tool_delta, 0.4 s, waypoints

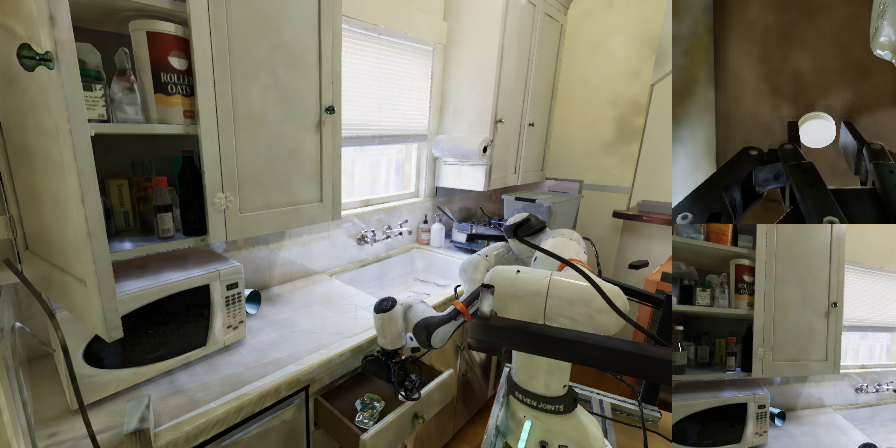R 212 792 967, 21 97 14, -75 7 65, 35. Camera 632, 0 24 97, 100 0 0

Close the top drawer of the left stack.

R493498474500500500507
